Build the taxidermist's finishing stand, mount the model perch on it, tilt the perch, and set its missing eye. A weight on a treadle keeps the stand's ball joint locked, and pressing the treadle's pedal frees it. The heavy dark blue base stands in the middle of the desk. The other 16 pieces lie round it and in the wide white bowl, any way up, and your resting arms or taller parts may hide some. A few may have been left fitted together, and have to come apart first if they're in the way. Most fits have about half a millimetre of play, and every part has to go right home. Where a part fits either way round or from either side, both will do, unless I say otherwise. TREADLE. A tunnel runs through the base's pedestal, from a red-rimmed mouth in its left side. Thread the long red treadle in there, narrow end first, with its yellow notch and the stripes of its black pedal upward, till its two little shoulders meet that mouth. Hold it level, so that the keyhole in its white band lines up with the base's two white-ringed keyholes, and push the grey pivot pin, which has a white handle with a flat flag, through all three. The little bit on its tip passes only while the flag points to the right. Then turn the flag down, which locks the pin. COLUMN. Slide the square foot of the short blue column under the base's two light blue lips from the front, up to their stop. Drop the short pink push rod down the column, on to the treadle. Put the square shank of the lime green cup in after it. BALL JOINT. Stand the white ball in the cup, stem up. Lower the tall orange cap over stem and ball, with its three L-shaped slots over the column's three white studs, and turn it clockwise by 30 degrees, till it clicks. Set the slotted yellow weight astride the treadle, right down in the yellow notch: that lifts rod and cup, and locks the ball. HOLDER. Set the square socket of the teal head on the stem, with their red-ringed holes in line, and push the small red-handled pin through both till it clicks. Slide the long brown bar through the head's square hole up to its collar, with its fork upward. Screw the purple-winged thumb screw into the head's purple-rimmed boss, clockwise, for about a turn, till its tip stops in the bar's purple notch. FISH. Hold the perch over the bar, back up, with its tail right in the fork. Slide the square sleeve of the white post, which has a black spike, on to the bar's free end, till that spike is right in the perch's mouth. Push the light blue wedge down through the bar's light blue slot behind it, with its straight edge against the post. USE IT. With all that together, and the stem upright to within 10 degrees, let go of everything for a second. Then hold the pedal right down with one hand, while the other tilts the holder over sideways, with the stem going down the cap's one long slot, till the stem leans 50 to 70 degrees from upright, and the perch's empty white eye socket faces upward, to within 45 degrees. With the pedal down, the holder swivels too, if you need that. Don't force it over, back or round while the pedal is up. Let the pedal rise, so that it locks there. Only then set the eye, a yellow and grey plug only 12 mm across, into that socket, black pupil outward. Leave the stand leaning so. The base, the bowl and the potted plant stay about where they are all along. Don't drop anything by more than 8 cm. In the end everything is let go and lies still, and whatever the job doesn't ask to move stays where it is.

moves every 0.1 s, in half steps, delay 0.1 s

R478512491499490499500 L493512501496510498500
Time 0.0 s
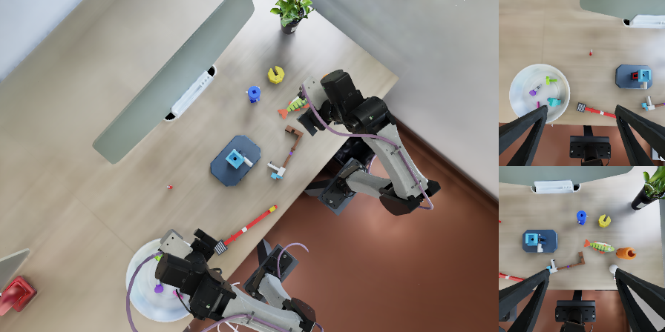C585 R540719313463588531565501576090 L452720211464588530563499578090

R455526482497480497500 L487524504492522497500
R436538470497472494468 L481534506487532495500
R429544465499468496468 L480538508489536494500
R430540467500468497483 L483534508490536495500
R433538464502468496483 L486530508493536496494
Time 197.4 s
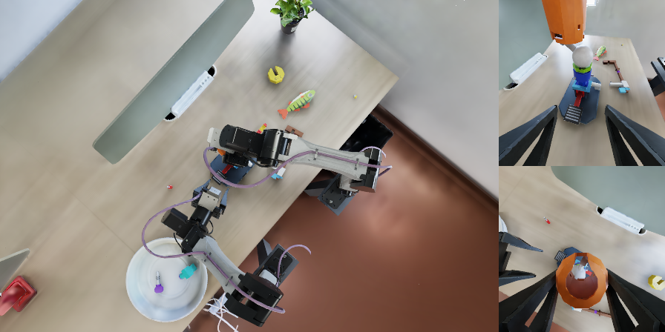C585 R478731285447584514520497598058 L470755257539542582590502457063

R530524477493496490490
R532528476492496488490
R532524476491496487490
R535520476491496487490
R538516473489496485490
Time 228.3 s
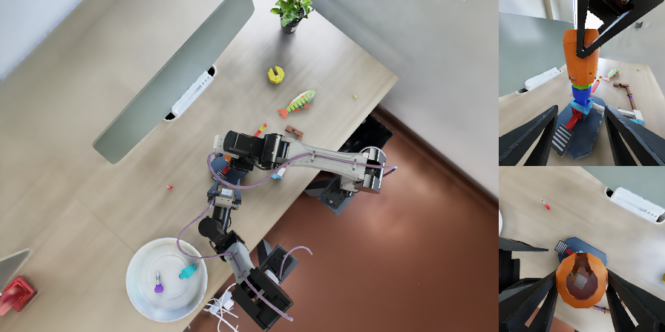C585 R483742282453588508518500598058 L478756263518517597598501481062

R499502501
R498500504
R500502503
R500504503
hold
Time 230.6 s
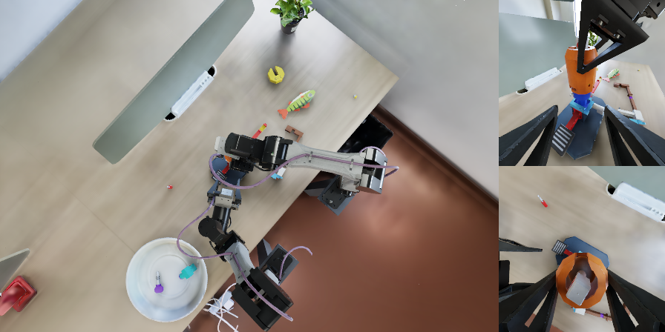C585 R482749282451587509518500598058 L478756263518517597598501481062

R500512503
R500514503
R500520503
R500524503
R501528501
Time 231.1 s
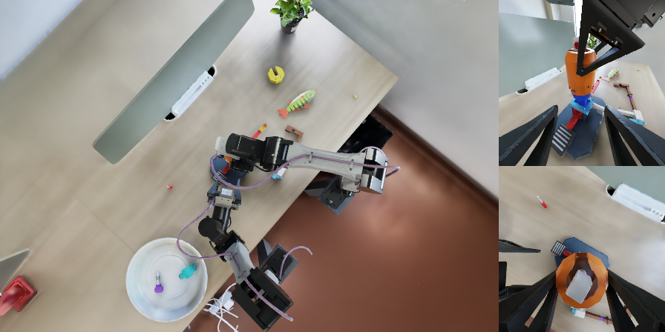C585 R482749282450586509518500598058 L478756263518517597598501481062

R500534500
R500538503497500494490
R500544503499500493490
R500542503499500493490
R500538500499500493490
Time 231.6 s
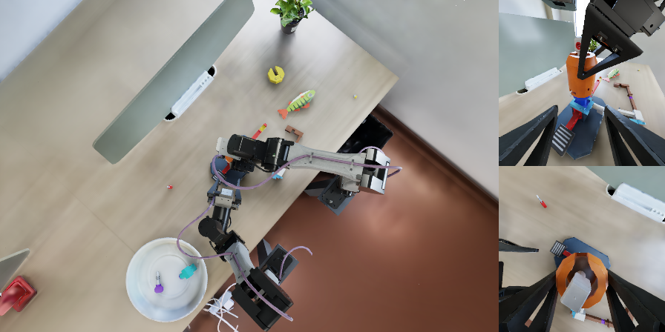C585 R482751282449585510518500598058 L478756263518517597598501481062

R500534503499500493490
R500530503497502491490
R500528503497502491490
R500528503497500491490
R500528503497502491490
R500526500499500493490
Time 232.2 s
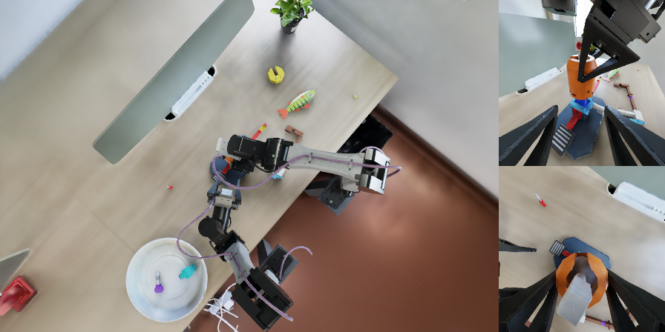C585 R482753282449586509518500598058 L478756263518517597598501481062

R500518500
R503508500
R503506500
R503508500
R501504499499514499490
R499500496499526501490
R501500499500538500490
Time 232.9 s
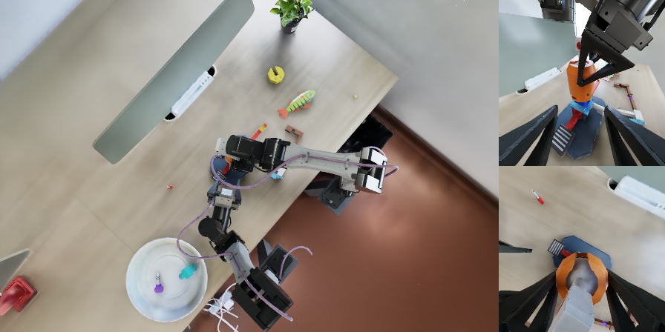C585 R482755282451586510521500598058 L478756263518517597598501481062

R500502500500546500490
R501502501499550501490
R501502501497552500490
R500502503497552500490
R500502503497552500490
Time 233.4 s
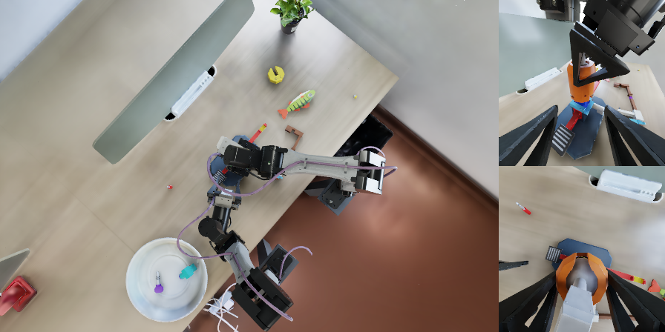C585 R482754282455586523543499590058 L478756263518517597598501481062

R501502501497552500490
R503502503496554501490
R501502501499540501490
R501502501499526501490
R501500501499516501490
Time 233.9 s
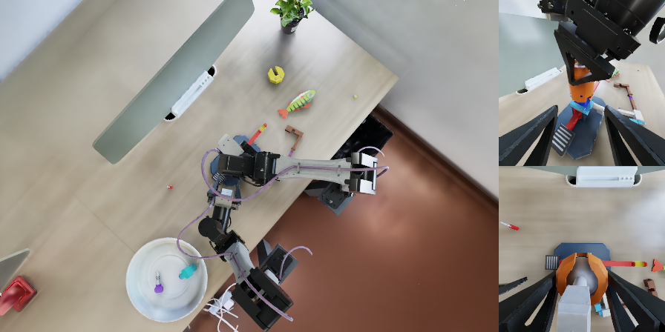C585 R482754282462586534565499576058 L478756263518517597598501481062

R501500501500510500490
R500502500500508500490
R500502500500506500525
R500502500500506500525
R500500500500504500521
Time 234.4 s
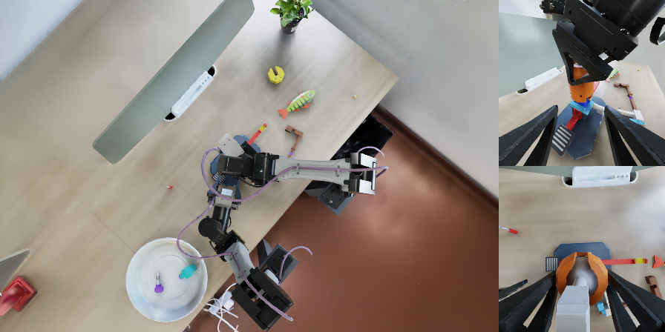C585 R482755282463586534568500573070 L478756263518517597598501481062

R500492500
R500486500
R500486500
R501488499
R501490499
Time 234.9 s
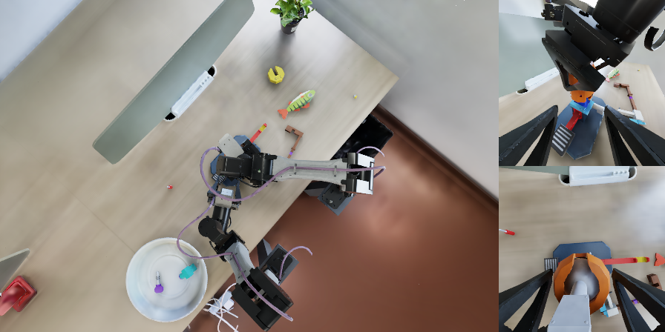C585 R482756282464587535570500572081 L478756263518517597598501481062

R501492499
R503492500
R501492501
R501492501
R500492500
R500496500
hold
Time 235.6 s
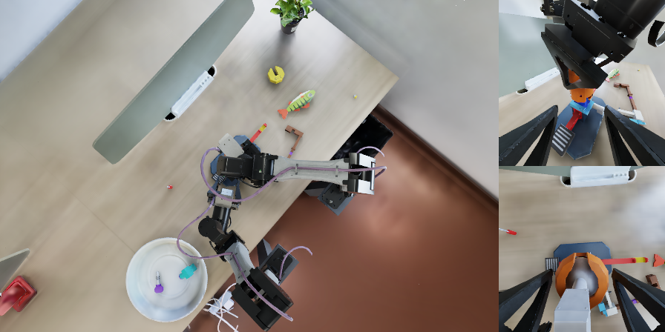C585 R482755282464586535569500572081 L478756263518517597598501481062

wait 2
R507476493
R513450485
R516422482
R519410482
R523418487
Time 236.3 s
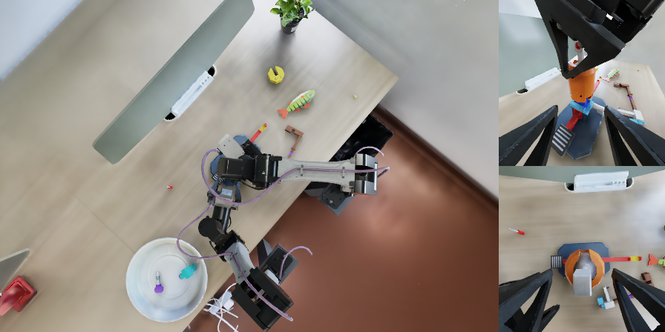C585 R482743280460585535567501574081 L478756263518517597598501481062

R533440515500508494507 L503488509496498496500
R541458541499510493507 L505476517492498494500
R545466562499514493500 L508466523488496490500
R545478581500514497500 L516452523483496488500
R544488585500512500500 L525454518476494484500
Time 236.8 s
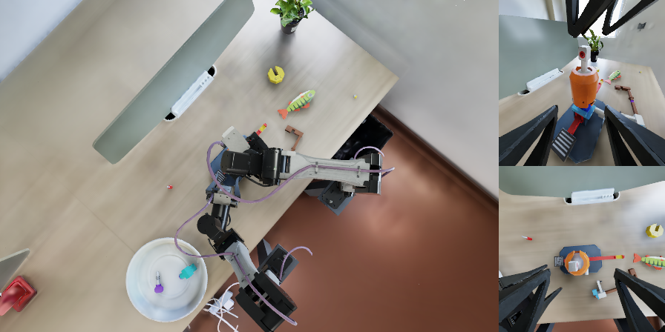C585 R488731287462584538572501570087 L478750266517519597599500483062

R543500581499510501500 L528458515472492479500
R528512553 L524480508474492481500
R521522552496504501500 L527494505470490479500
R519526559498504504500 L532504505467490479500
R526526572500506506500 L541492511465490480500
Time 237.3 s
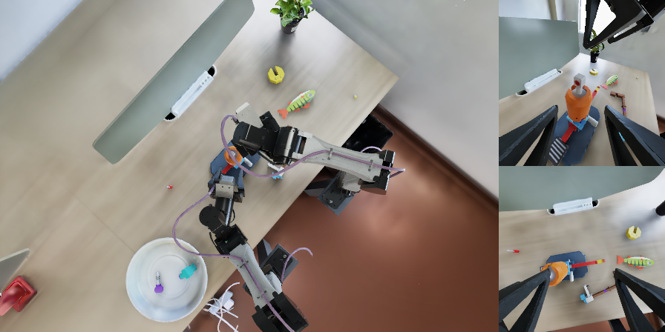C585 R495729300464583542577501564087 L481742269515528595599492487062

R518516560498504507500 L531488507474492486500
R508520558500504508500 L528494507473490489500
R505530561501502510500 L532504505471488489500
R510544573503504509500 L542504513466488490500
R506536560501504507500 L532500508473490492500
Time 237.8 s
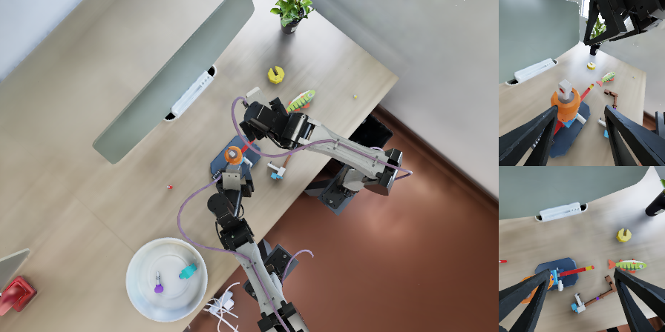C585 R501732313466582546581501559087 L488740273514542590598483492062

R499534558503502509500 L528504507473488495500
R495540559504502510500 L531516507469488496500
R499556569504504510500 L542518513466488496500
R499548558503504509500 L532516508472490496500
R497552558503502509500 L530518502472488499500
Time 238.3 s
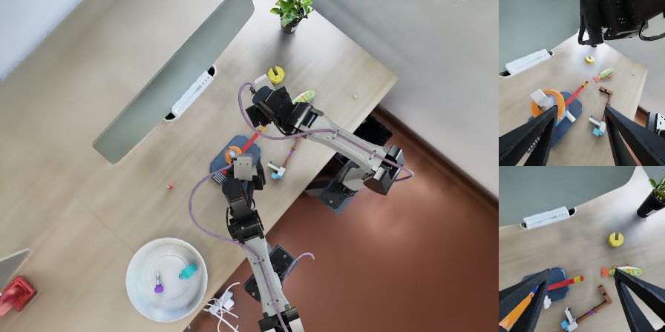C585 R507740326467580551584501554087 L497738278512555583598481498062

R492560559503502509500 L530522500469486502500
R498578568501502507500 L539520504467486506500
R498572557 L531516501474490505500
R498574554503502506500 L524526497474488508500
R500574552504502507500 L523534495471486510500
